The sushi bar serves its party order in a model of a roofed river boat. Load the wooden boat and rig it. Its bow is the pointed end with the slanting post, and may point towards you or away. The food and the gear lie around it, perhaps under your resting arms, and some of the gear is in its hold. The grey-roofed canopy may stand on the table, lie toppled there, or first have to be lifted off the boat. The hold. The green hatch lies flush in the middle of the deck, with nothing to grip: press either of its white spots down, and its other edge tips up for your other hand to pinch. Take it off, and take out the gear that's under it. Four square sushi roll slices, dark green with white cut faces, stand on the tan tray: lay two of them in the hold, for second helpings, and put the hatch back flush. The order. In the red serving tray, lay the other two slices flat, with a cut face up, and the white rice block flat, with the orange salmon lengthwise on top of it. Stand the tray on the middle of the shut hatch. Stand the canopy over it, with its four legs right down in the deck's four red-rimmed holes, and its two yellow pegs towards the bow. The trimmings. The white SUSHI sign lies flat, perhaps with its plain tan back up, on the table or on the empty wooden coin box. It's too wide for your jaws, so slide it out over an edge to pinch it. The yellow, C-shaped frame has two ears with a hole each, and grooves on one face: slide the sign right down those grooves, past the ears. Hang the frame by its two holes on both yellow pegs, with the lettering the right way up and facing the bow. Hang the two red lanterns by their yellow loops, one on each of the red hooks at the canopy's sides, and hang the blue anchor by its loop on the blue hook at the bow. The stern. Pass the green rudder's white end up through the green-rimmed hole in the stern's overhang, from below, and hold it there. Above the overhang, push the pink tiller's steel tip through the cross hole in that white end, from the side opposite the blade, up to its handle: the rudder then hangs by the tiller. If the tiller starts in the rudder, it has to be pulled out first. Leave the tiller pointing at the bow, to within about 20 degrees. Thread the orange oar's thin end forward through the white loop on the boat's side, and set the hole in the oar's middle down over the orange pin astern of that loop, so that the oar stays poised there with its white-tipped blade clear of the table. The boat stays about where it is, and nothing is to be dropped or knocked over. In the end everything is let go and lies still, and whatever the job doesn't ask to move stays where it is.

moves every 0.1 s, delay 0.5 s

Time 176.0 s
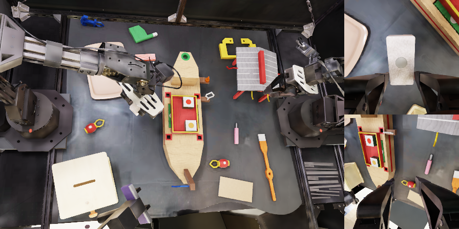C569 R598662328447585503585553504032 L503689320501600500430500571035

L537497498500522500490
L525498498500514500490
L521499498500513500490
L521499498500514500490
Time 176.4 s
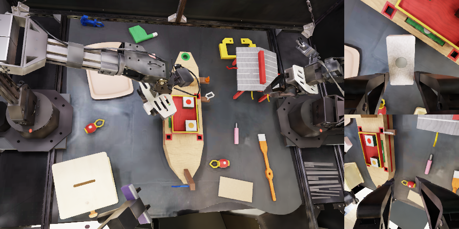C569 R598662328447585503585553504032 L514687321500600500448500585035

L521499498500514500490
L515498497500510500490
L512498497500508500490
L512499498500508499490
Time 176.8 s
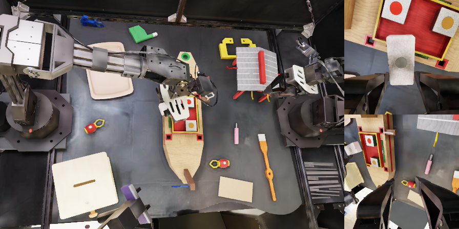C569 R598662328447585503585553504032 L525686321500600500469500595035

L511499498500508499490
L510498498500507500490
L510498499500507500490
L510498499500507500490
